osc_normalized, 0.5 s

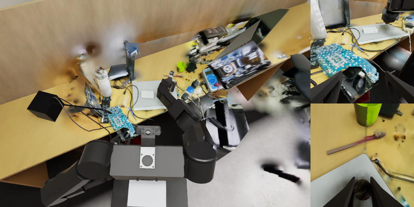R 645 -138 41, 66 -30 -69, -41 -91 1, 24. L 209 156 100, 94 -23 -26, -24 -97 0, 67. Camera -149 -18 1205, 47 -1 -88, 2 -100 2

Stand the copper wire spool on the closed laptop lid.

[0.006, 0.001, -0.024, 0.000, 0.000, 0.000, 0.74, 0.000, 0.000, 0.000, 0.000, 0.000, 0.000, -0.35]
